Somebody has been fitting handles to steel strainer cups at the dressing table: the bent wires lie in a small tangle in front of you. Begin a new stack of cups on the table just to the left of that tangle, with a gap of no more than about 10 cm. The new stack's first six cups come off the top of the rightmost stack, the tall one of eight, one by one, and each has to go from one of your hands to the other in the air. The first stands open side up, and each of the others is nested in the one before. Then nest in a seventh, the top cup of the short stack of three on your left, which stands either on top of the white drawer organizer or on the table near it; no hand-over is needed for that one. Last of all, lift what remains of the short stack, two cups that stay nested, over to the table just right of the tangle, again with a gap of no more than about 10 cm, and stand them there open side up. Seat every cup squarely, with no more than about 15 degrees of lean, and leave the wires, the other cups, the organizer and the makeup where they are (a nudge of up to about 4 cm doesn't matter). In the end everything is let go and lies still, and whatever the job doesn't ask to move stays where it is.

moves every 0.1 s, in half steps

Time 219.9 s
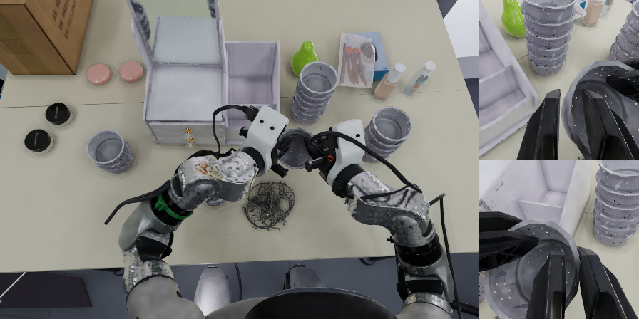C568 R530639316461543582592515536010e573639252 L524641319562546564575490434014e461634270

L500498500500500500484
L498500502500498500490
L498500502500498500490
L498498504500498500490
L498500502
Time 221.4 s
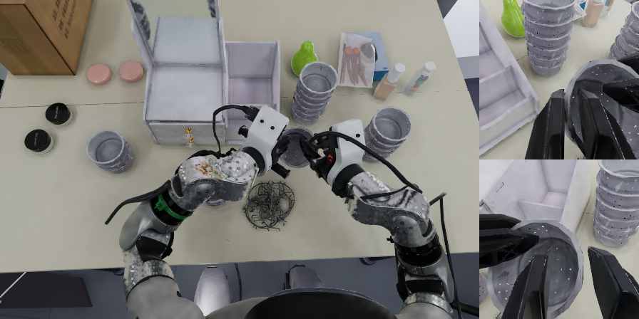C568 R530639316461542582592515536029e574639252 L524640319561546564575490435010e461634271

R508490494
R511478487
R513458477
R514446473
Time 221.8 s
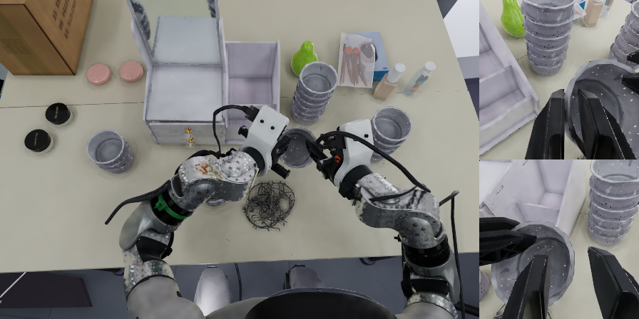C568 R533635314462543582593515535029e576637252 L524640319561546564575490435010e460634270

R519446475 L475502487500500496491
R521456479 L450506475498500492491
R550476501500504506500 L421510456491500490491
R577494522500510508500 L415506443487504487491
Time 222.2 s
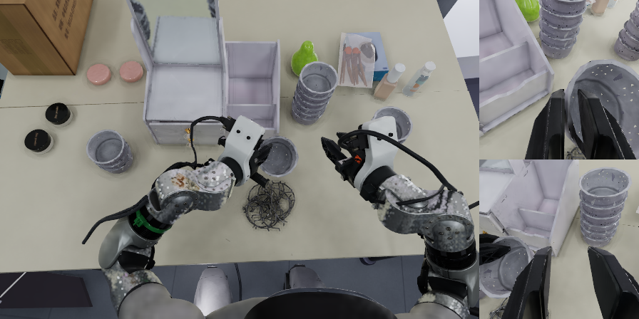C568 R537629312462542582592515535029e580633252 L515644316561548564576488437010e453635264

R600508538499514510500 L406510435479508491491
R613510546496518506500 L406510437474510495491
R615512544490516505500 L421510446472510502491
R615514542484514503500 L437512453470510504491
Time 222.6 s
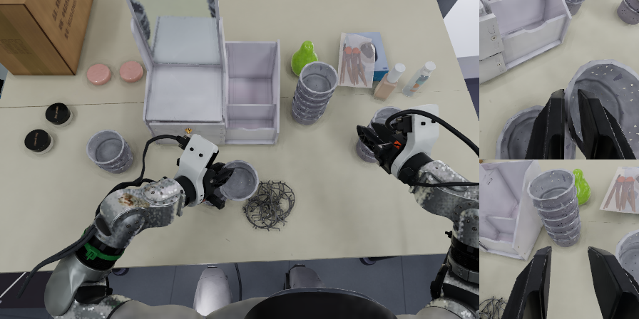C568 R557631319467544583594521526029e584630248 L496648304563558552574477437010e439628250

R616514539478512503500 L454508471476506501491
R612514538472510504500 L467510480480504501491
R602520530468508500500 L483504489488500499491
R594524525466506500500 L492502494494498500491
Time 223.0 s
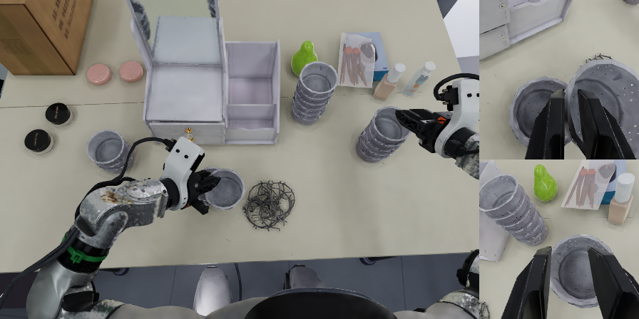C568 R575631326469555577595526519029e587618252 L491649301563563545572472437010e437624247

R571526514472504500500 L496502498
R556524507478506499500 L496502498
R534518500488504497500
R520506501494502496500 L498502498e504508502
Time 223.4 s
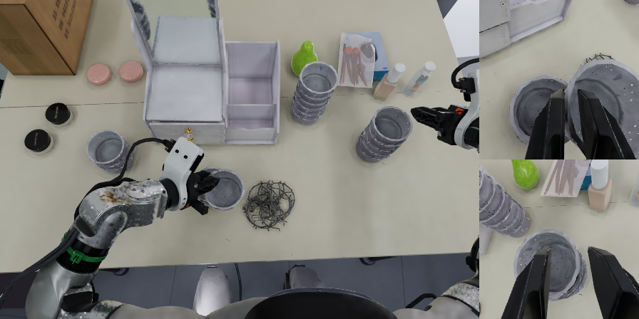C568 R582635328470564571595528514029e587611257 L490649301563564545573472437010e437624247

R510502499 Le504510502
R506496502
R506494502
R506494502
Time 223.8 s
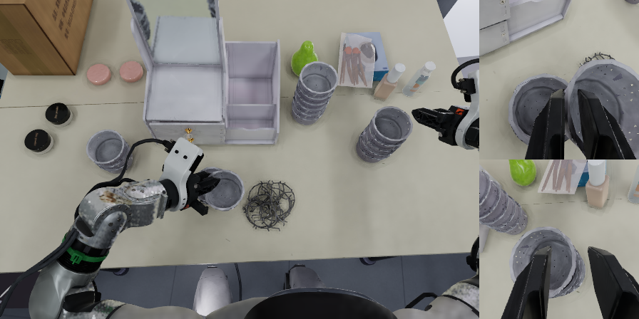C568 R583635327471565570595527514029e587610257 L490649300563564544573472438010e437625247

R504494502
R502496502
hold
hold
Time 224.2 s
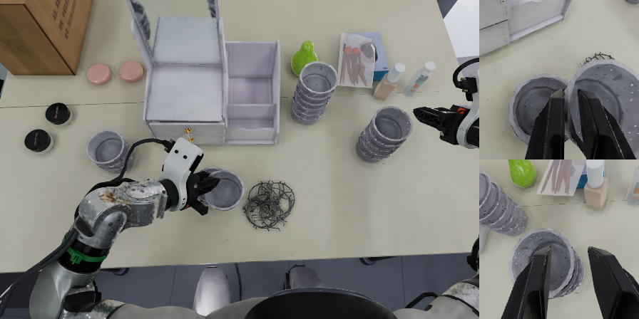C568 R583635328471565570595527514029e587610257 L490649300563564544573471438010e437625248

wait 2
R496512504500502500509 L485504515
R494524508502502502509 L472508530498502500491
R493530510502500502505 L460512540
R489526511 L460516538
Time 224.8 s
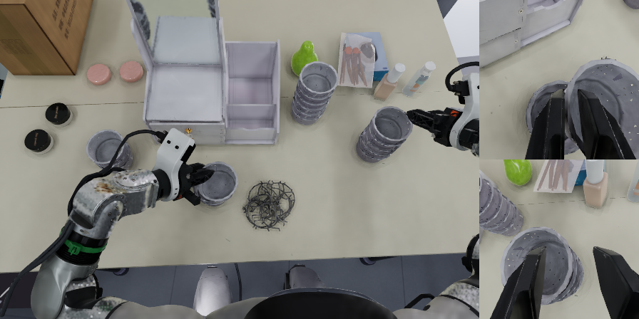C568 R583638329472564571595527513037e586612257 L487650305565563543572469437010e437624249

R492518508 L467516526496500506491
R494524502 L481522515
R494526502 L490528505
R492526502 L496528502
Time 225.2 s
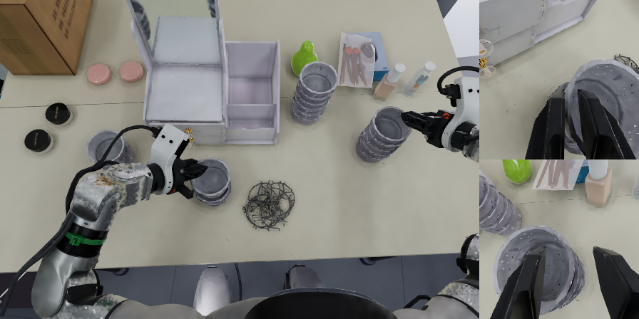C568 R582642330471565571595527513037e586614257 L484653308563565542572470438010e438624250

R492514504 L496520500
R494510504 L496518500
R494512502 L498518498
R492516502 L498522498
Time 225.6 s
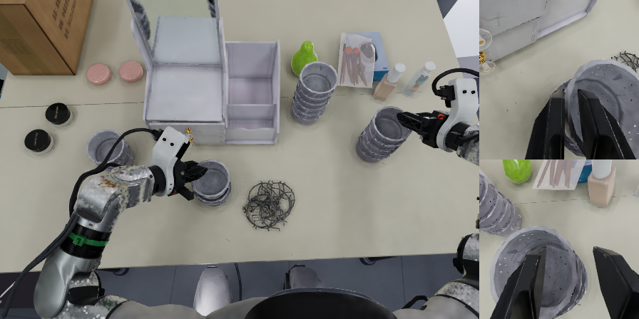C568 R581644330471564571595527514037e585616258 L484655308563565543572470438010e438625250

R494518502 L498522500
R492516502 L498520500
R496512500 L498512500
R498508500 L498508498
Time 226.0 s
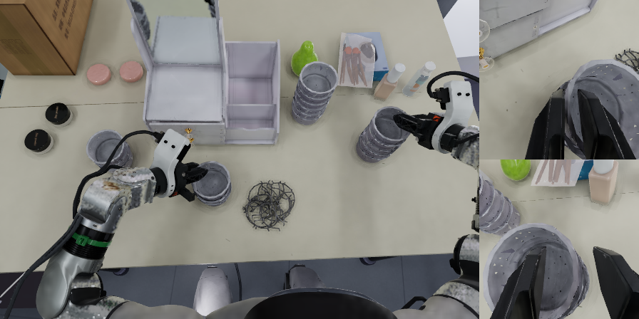C568 R580646331471564571595527514037e585617258 L484658308563565543573470438010e438626249

R498504500 L498506498
R498504500 L498506498
R496502500 L498506498
R496504500 L500504498
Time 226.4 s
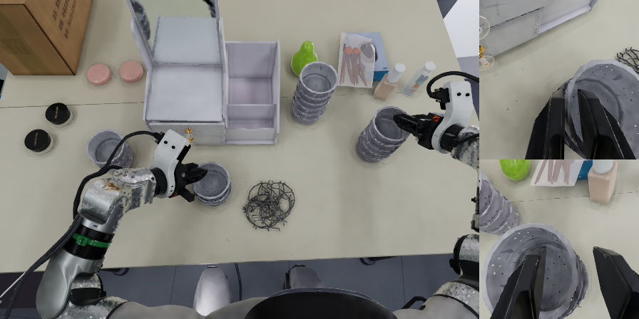C568 R580646331472564571595527513037e585617258 L483658308563565543573470438010e438626249

R496502500
hold
hold
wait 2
R500500498500500500463 L500500500500500500521
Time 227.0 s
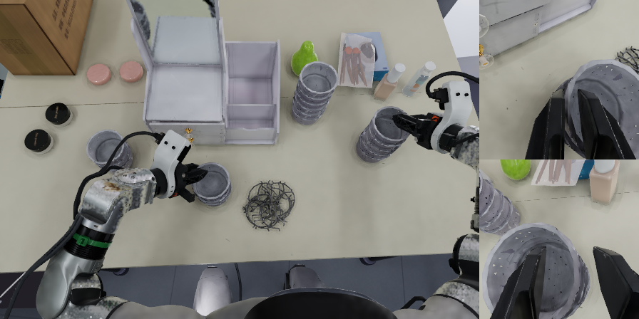C568 R580646331471564571595527514030e585617258 L483658308563565542573470438012e438626249

R500500500500500500462 L500500500500500500521
R500500500500500500477 L500500500500500500515
R502502498498502500490
R500500500500502500490
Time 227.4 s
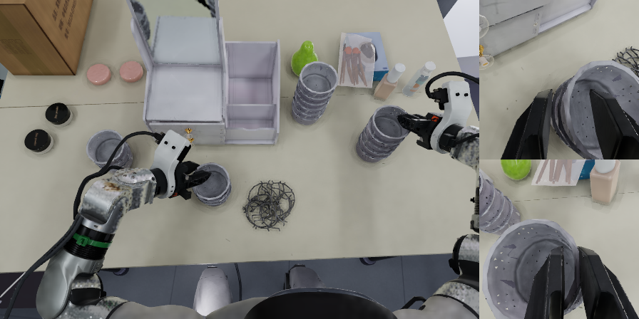C568 R580646331471564571595527514011e585617258 L483658308563565542573470438029e438626249

R500500500500500500490
hold
L494486500
L490474501
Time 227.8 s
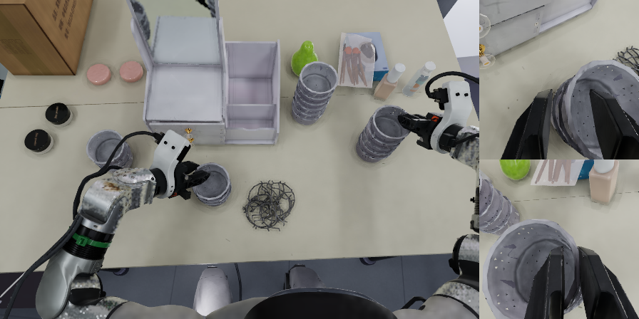C568 R580646331472564571595527514011e585617258 L483658308562566542573471438029e438625249

R500496500 L482452499
R500490500 L482436501
R500482500 L484442501
R502472500 L490452503502500496500
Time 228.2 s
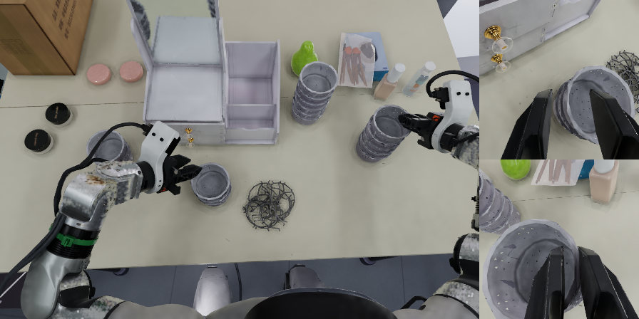C568 R580645330472565571595527513011e585616258 L480650308562566542573472438029e436621250

R500460500 L510456505508498494500
R498454500 L529450508516496491500
R494448500 L551448511521496489500
R490448501 L561450513523496489500
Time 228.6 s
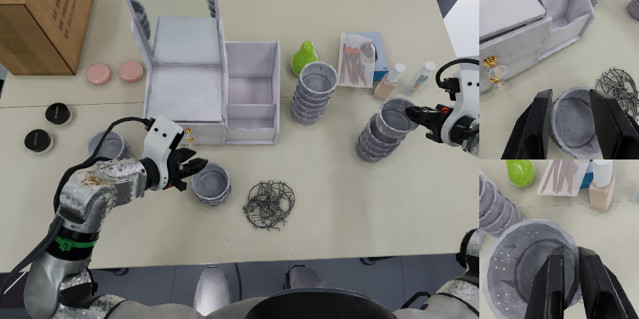C568 R580638331472565571596526513011e585614259 L485643309563560550573474437029e437622251

R452464499508496500490 L567452512523496489500
R418480499516492499490 L567456510523496489500
R387488494522488501490 L569462512522496491500
R383488493526488501490 L571470512518496493500
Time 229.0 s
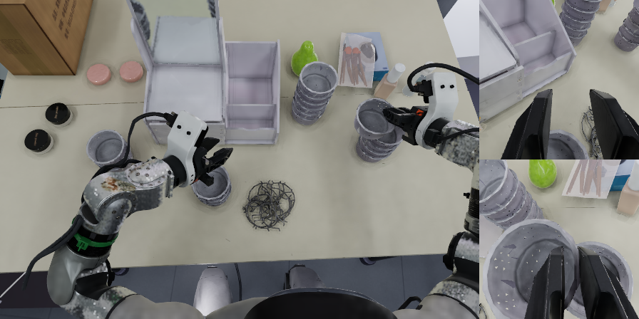C568 R566638329470561573595524519011e583620258 L496635312565548559574480436029e441627256

R385490483526488499490 L571476512514498497500
R386494472526488499490 L573484510510498501500
R392492464526490497490 L573490510508498506500
R393492458526492499490 L573496510506500506500
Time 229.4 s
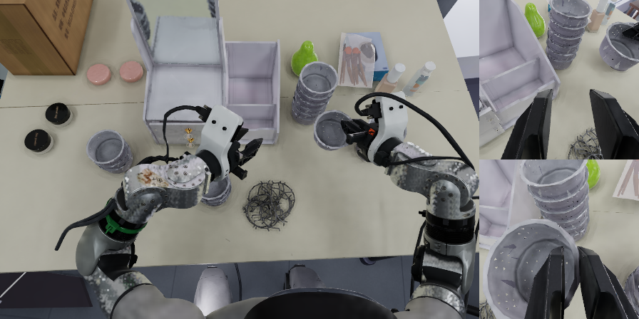C568 R549640325466553577594521527011e577632256 L508631314564543564575485435029e447629263

R403494457524492499490 L565504510502500508500
R412498459520492499490 L557508511501500510500
R434498468514492497490 L539508512498498508500
R455498479510496497490 L529506508498498506500e535506522
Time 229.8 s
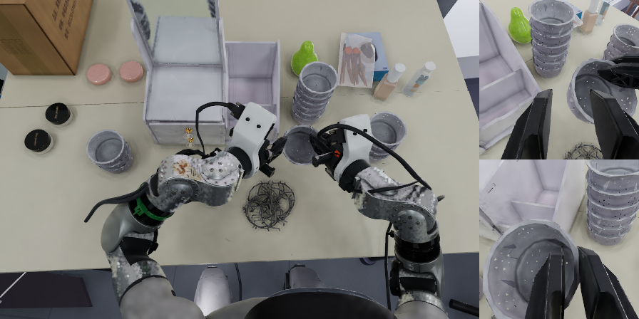C568 R533639317462544581592517534010e571641253 L519632316562545564575489435029e456630270

R477500489506498498490 L519518511e529516508
R488500495 L517528513
R494500496 L511532519
R496500498 L515534517
